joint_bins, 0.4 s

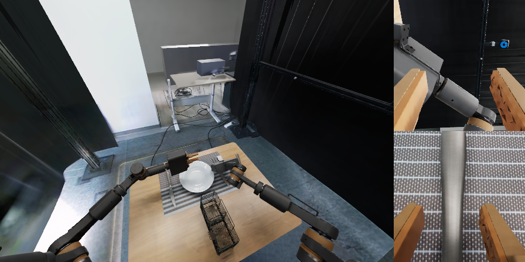R joints 142 -93 32 62 9 -56 -142, 652 -139 29, 60 21 -77, 34 -94 1, 29. L joints -114 -93 125 -86 -83 33 -14, 586 5 193, 38 -92 0, 0 0 100, 33. Base. Camera 145 -1 741, 77 0 -64, 0 -100 0

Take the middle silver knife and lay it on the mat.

128 128 128 129 128 126 128 115 128 128 128 128 128 128 128 113 128 128 128
